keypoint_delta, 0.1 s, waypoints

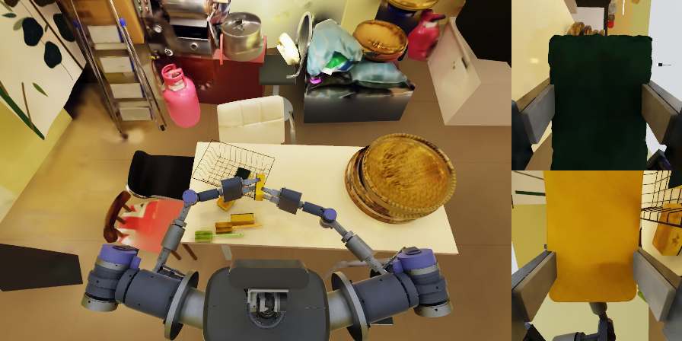R 31 1197 591, -94 0 35, -1 100 -3, 54. L 3 1198 639, 96 4 28, 4 -100 3, 55. Camera 1391, 0 86 51, 100 0 0

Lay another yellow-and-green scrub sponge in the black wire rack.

R500497500500511498500490500 L500501500499506500501489500
